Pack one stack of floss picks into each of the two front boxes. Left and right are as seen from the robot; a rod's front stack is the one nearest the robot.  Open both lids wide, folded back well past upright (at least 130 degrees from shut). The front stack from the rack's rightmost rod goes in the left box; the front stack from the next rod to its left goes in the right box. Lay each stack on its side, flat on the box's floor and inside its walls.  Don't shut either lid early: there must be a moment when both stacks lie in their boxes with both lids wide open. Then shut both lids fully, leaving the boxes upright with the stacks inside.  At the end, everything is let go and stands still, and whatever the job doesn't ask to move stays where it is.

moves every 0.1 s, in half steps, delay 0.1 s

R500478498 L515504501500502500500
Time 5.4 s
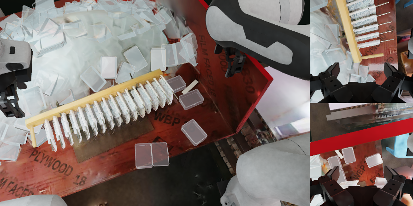C559 R550654373500600499523499403085e585569261 L409654339499600500521500402085e434569223

R501456496 L531506499502506501500
R502436493 L560512500503510503500
R503424487 L584518498505514503500
R505430486 L587522495505512503500
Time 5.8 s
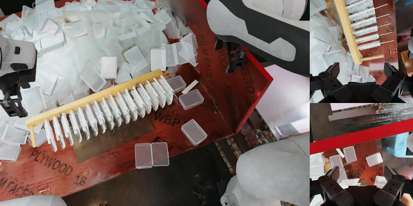C559 R549647374500600500523500403085e585569260 L414655340497600500516501401085e434570223

R506434484 L593526492507512502500
R508440484 L592526490507512502500
R508440484 L598528488509512502500
R507456488 L571522489506508501500
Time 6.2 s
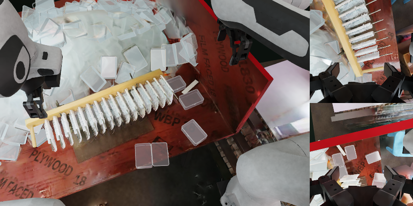C559 R549638373500600500524500403085e585570258 L427657340495600503508503400085e433570221

R514456488 L573524488506508501500
R522456488 L576524490506510501500
R528450487 L590526490507512502500
R524460490 L569522489504508501500
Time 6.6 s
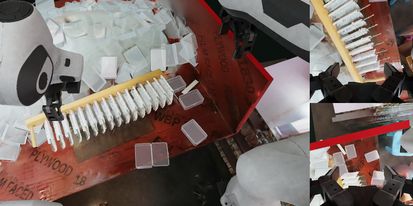C559 R550632372499600500523500403085e586570257 L438659340494600505501506400085e432571220

R539468490 L574524490504508501500
R551476490 L576526492504508501500
R563478489 L591530492505510503500
R553482489 L570528493502508501500
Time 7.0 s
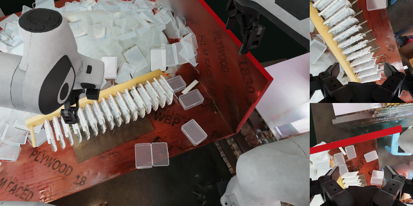C559 R553628372499600500522500402085e586571257 L448661340492599508496508400085e431571219

R555486491 L575530494502508501500
R559488490 L579530495502510501500
R567490490 L592532496502512501500
R555492491 L573526494500508500500
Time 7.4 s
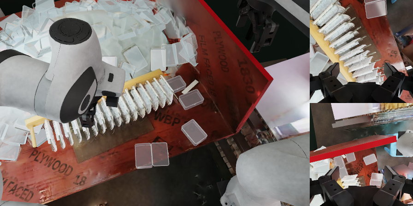C559 R561626372499600500522500402085e587572255 L460664339490599512488511401085e431570222

R557492490 L580524497500508500500
R559490490 L584522500500510500500
R567490488 L599524500500512502500
R553492489 L578522499498508500500
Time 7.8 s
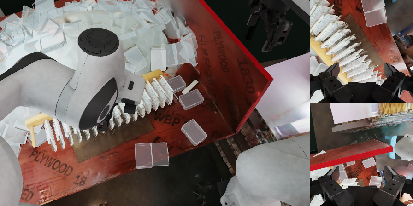C559 R567625372499600500522500402085e587572254 L469666339489598514482512402085e431569225

R555490489 L582524498499508502500
R559490488 L584524500499510502500
R567490488 L597526499501512504500
R552492487 L574522500499508502500
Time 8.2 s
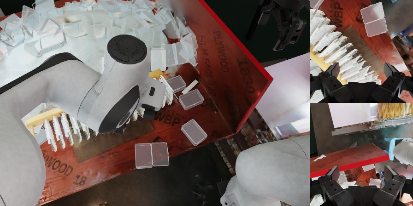C559 R573624372499600500522500402085e587573253 L480669338489598515476512404085e433567230

R554492487 L577522502499510504500
R557492488 L580524505499510506500
R565490488 L590526507502512508500
R552492487 L598534507502516508500
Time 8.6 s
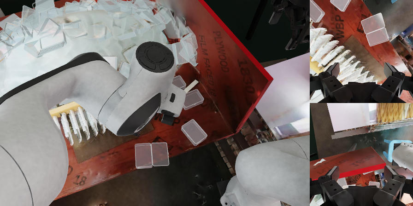C559 R581623372499600500522500402085e587573253 L493671337487598518469513406085e436564238

R536494487 L599540511502518508500
R521496487 L596544512500516508500
R514498488 L592552514500518508500
R514498488 L593558518500520508500
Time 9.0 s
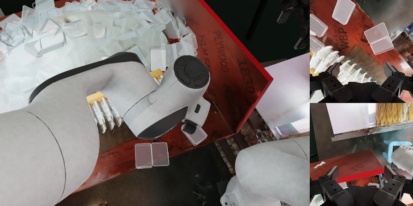C559 R585622371499600500522500402085e587573253 L506676338484596522458514410085e440563249

R510498491 L587558518498520507500
R509498494 L587566518496522507500
R505498497 L585574518496524509500
L576572516496520509500
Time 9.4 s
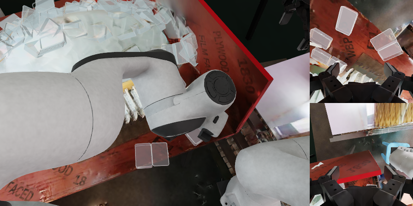C559 R586622370500600499523499403085e587573252 L516682340481594528447514416085e443563265

L570580516495520512500
L566586517493522514500
L557580515496520516500
L556584517496522517500
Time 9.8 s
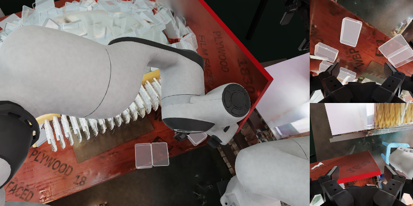C559 R586622370500600499523499403085e587573252 L526693342480593531434511425085e445569288

L552584520498522517500
L548578521500520516500
L535560516501512514500
L529550516501510514500
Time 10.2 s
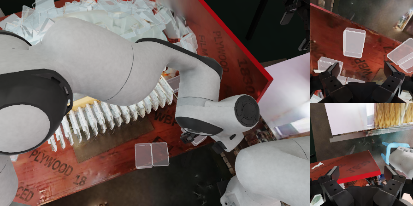C559 R586622370500600499523499403085e587573252 L532702344479592533426507433085e450576300

L525542517503510512500
L523538517503510512500
L520534514503510512500
L515532513501508512500
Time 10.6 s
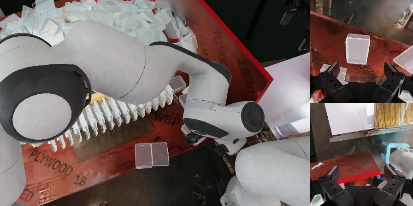C559 R586622370500600499523499403085e587573252 L535707345477591534423504437085e454581305

L511524510500506510500
L507516511502504508500
L502510510501504506500
L500508510501504506500
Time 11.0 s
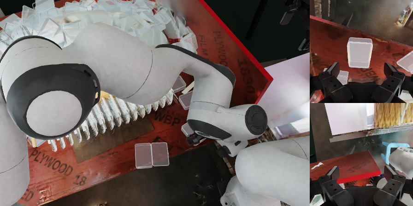C559 R586622370500600499523499403085e587573252 L537710345476591534422503438085e456584307

L498506509501502506500
L498506509501502506500
L499508506
L500506502
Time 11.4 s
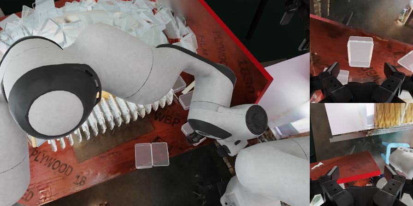C559 R586622370500600499523499403085e587573252 L537710346475590535421502439085e457584307

L502504500
hold
hold
hold
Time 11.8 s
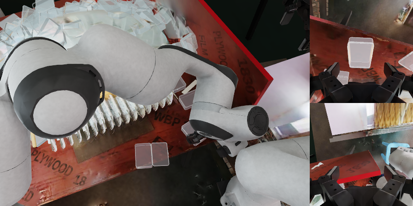C559 R586622370500600499523499403085e587573252 L537711346474590535421501439085e458585308

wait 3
L496516507495504497500
L495530514490506494500
L495534514488506493500
L499542511487506491500
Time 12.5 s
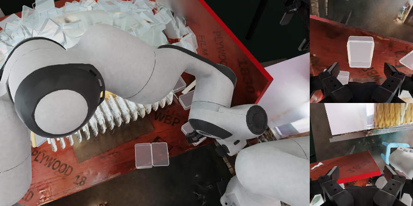C559 R586622370500600499523499403085e587573252 L536713348474590534420500440085e457586309

L500540508487506491500
L503538505489506490500
L507532502491504490500
L508526500494502491500
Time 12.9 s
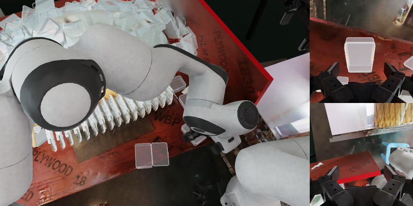C559 R586622370500600499523499403085e587573252 L535717349476592531419498442085e457588311

L508524500496502493500
L510524500496502493500
L510524500496500493500
L510520500496500493500
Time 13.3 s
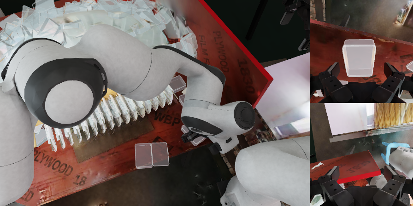C559 R586622370500600499523499403085e587573252 L535720350476592530418498443085e457590313

L512514499498500492500
L512510499498500492500
L512506499498500492500
L512504497498500492500
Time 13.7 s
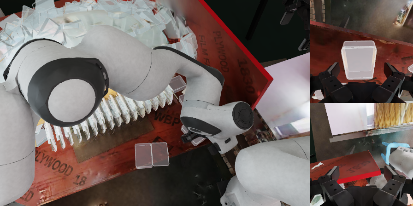C559 R586622370500600499523499403085e587573252 L535722350476592530418497443085e457590314

L512504497498500492500
L508504498
L504504499
hold
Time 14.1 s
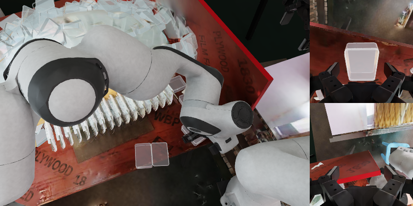C559 R586622370500600499523499403085e587573252 L536722350479593529418499443085e457591314

hold
hold
hold
hold
L498500499500498500460
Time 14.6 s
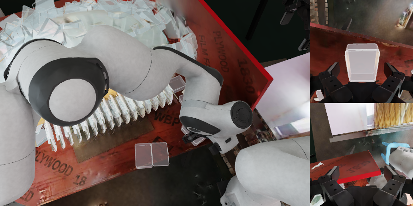C559 R586622370500600499523499403085e587573252 L536722350479593529418500443085e457591314

L498500499500498500460
L500500498500500500460
L500500498500500500460
L500500498500500500460
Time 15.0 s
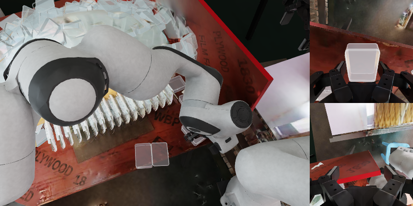C559 R586622370500600499523499403085e587573252 L536722350480593529418500443056e457591314

L500500498500500500460
L500500498500500500460
L500500498500500500460
hold
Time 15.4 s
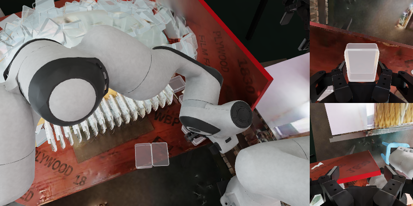C559 R586622370500600499523499403085e587573252 L536722350480593529418500443056e457591314

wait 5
L498500499500518500490
L498498499500534500490
L496498501498548500490
L490498500499554502490
L486498503499556502490
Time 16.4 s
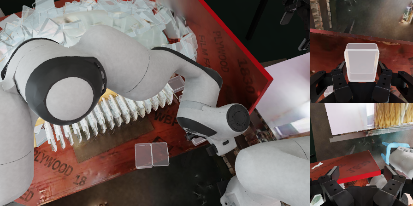C559 R586622370500600499523499403085e587573252 L538722350486593533409502458056e455590314

L483498504499558504490
L481498505499560504490
L481498505499560504490
L481498505499560504490
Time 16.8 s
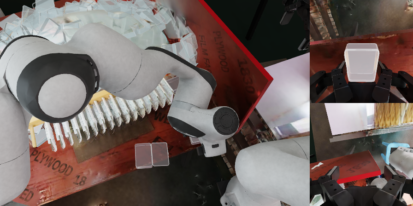C559 R586622370500600499523499403085e587573252 L538722350495594535402502482056e453588314

L481498505499560504490
L481498507501558504490
L483498508501558504490
L483498508503542505490
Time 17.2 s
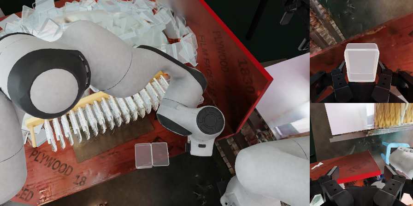C559 R586622370500600499523499403085e587573252 L537722350507594534401502515056e449587315

L483498508503526505490
L485498508503514505490
L485498508503508505490
L485498508501506506490
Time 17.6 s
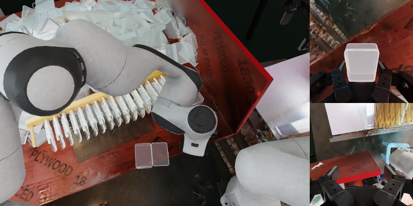C559 R586622370500600499523499403085e587573252 L537722350510594534403502523055e447587315

L485498508501504506490
L485498508
L487498507
L493498504
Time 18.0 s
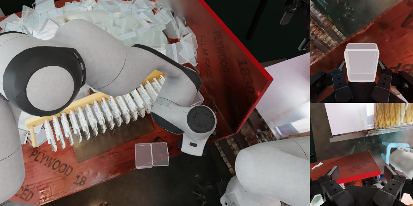C559 R586622370500600499523499403085e587573252 L536722351509593535403500526055e447587315

hold
L503498497
L505498497
L505498497
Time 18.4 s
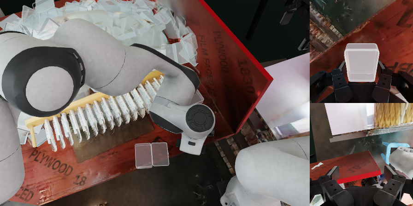C559 R586622370500600499523499403085e587573252 L535722351509594534403500526055e447586314

L506498499
L504498499
L504498501
L503498503
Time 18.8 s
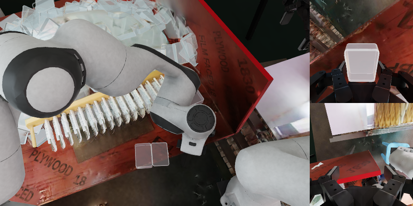C559 R586622370500600499523499403085e587573252 L535722351509594534403500525055e447586314

L501498504
L501498504
L501498504502500500530
L501498504502500500530
L501498504502500500530
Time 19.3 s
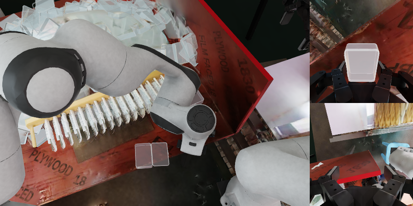C559 R586622370500600499523499403085e587573252 L535722351509594534403500525064e447586314

L503498503502500500521
L502498501501500498512
hold
hold
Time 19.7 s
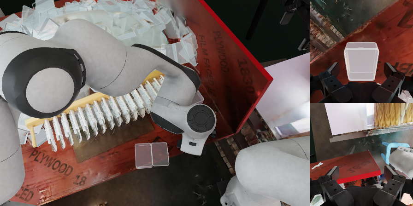C559 R586622370500600499523499403085e587573252 L535722351509594534403500525085e447586314

hold
hold
hold
hold
hold
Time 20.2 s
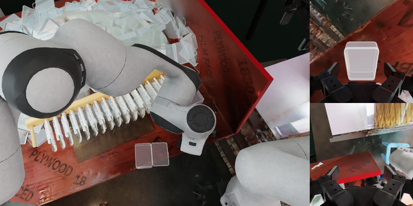C559 R586622370500600499523499403085e587573252 L535722351509593535403500526085e447586314

hold
L498486490514500497500
L496472483529500493500
L491466473541500490500
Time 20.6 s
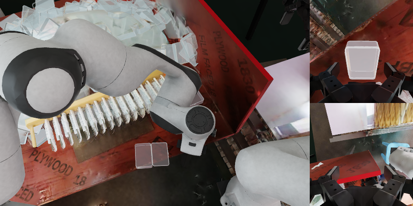C559 R586622370500600499523499403085e587573252 L536721352511592538403501526085e448585313

L488462468549500490500
L483466473553498491500
L481472480555496491500
L482480484555496489500
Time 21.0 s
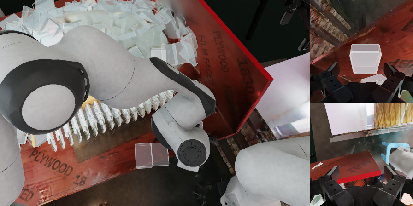C559 R586622370500600499523499403085e587573252 L536718347517581557404502527085e452581306

L483486488555496489500
L483490488555496489500
L485492487555496489500
L488496484552498487500
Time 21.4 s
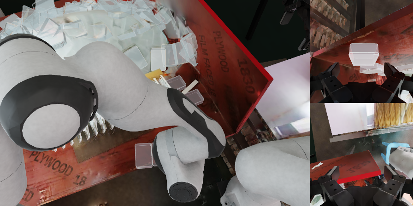C559 R586622370500600499523499403085e587573252 L535716345521561576404500527085e457580302

L492504483552498487500
L492512485550498488500
L493518487550498488500
L495524495541498492500
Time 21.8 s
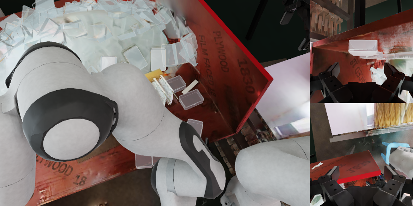C559 R586622370500600499523499403085e587573252 L534714342526533591404501527085e466585301

L497528505530498495500
L499528513522496497500
L500520518516494498500
L502516516512494499500
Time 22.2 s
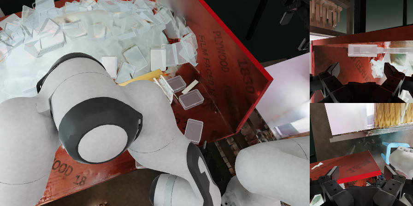C559 R586622370500600499523499403085e587573252 L533716342527522594404501528085e473592302

L502514510508496500500
L501512504506496501500
L500510502505496503500
L499510502505496503500
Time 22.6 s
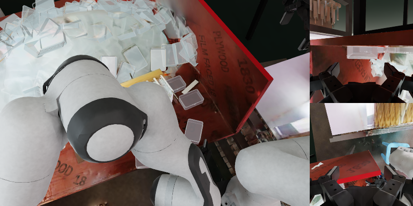C559 R586622370500600499523499403085e587573252 L534717344527518595404501527085e475594303

L498510500
L498508500
L500506500
hold
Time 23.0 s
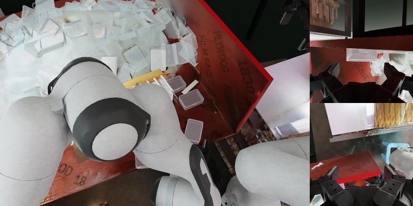C559 R586622370500600499523499403085e587573252 L533718344526517595403501526085e476596304

hold
L500494500
L500494498
L498496499
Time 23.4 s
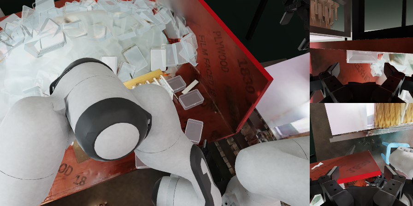C559 R586622370500600499523499403085e587573252 L534718344525517595403499526085e476597305

L498496499
L498496499
L498496499
L498496499
L498496499
L498496500
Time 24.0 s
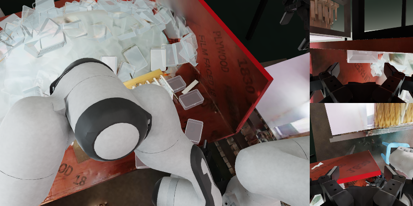C559 R586622370500600499523499403085e587573252 L534718344525517595403499526085e476597304

L498496500
L498496500
L498496499500500500460
L497498497500502500460
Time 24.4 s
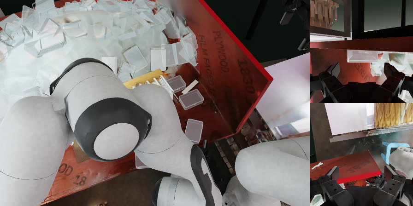C559 R586622370500600499523499403085e587573252 L534718344525517595403499525083e476597304

L497500495500502500460
L497500495498502500460
L497500495498502500460
L497502497498502500460
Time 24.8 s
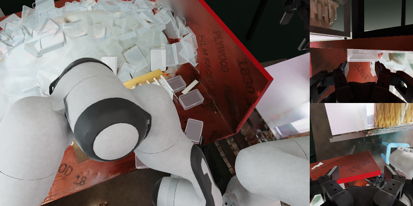C559 R586622370500600499523499403085e587573252 L534718344525517595403499525042e476597304

L497502497498500500460
L498502499498500500469
L498502499498500500478
L498502499498500500488
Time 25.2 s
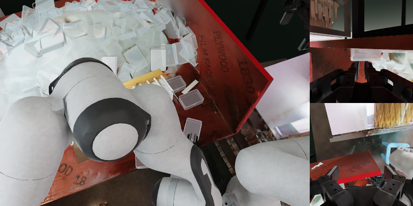C559 R586622370500600499523499403085e587573252 L534718343525517595403499526002e476596304

hold
hold
hold
hold
L500494502
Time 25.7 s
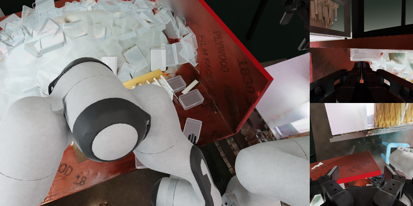C559 R586622370500600499523499403085e587573252 L533718343525517595403499526001e476596304

L500486502
L500486502
L500488500
L500494500
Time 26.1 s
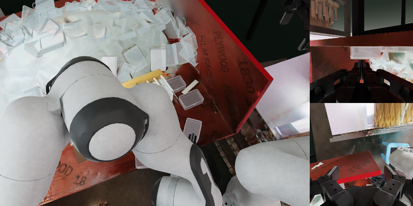C559 R586622370500600499523499403085e587573252 L533716343525518595403500526001e475595304

hold
hold
hold
L495502503502502500540
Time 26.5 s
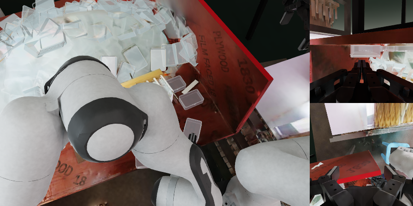C559 R586622370500600499523499403085e587573252 L533716343525518595403500526001e475594303

L489504507502504500540
L489504507502506500540
L494502508502506500540
L499498506501506498540
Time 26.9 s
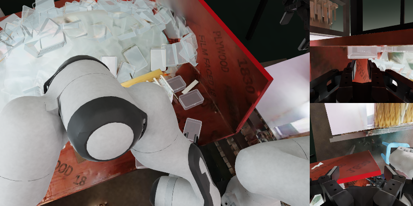C559 R586622370500600499523499403085e587573252 L531717343525519595403499526033e474594304

L504498507501506498540
L505498505501506498532
L507498504501506498522
L503500505501504498513
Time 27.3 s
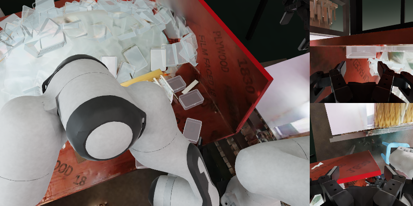C559 R586622370500600499523499403085e587573252 L532716343526518595404499526066e474594304

L501500504
hold
hold
hold
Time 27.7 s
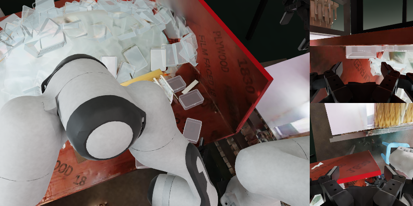C559 R586622370500600499523499403085e587573252 L532716344527518595404499528074e474594304

hold
hold
L501506498
L501512498
